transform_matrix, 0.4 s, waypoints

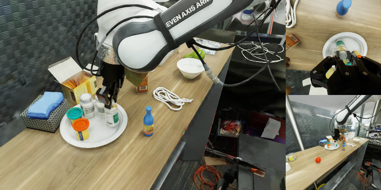R 644 24 98, 16 0 -99, -1 100 0, 27. Camera 357 454 531, 30 -72 -62, -92 -39 0
matrix: -0.987 -0.011 0.158 0.644 -0.010 1.000 0.005 0.024 -0.158 0.003 -0.987 0.098; gripper: 0.027

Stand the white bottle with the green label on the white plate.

matrix: -0.985 -0.024 0.172 0.651 -0.023 1.000 0.005 0.021 -0.172 0.001 -0.985 0.095; gripper: 0.000
